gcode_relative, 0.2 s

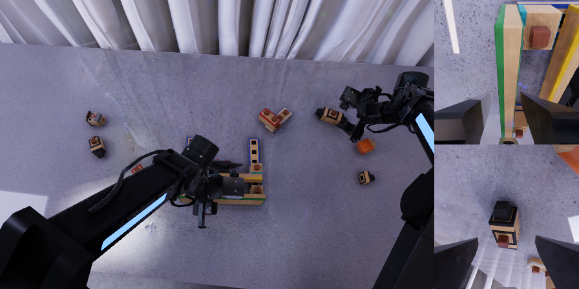R 553 -370 55, 44 35 -83, -83 52 -22, 66. L 296 17 58, -2 -33 -94, 100 -1 -2, 38. Camera 150 -6 709, 42 3 -91, 2 -100 -2

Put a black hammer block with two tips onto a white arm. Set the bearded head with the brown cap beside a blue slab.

T1 G91 G1 X0.0 Y0.0 Z0.0 A0.0 B0.0 C0.0 S64.8
T2 G91 G1 X0.7 Y5.7 Z14.0 A0.0 B0.0 C0.0 S38.2
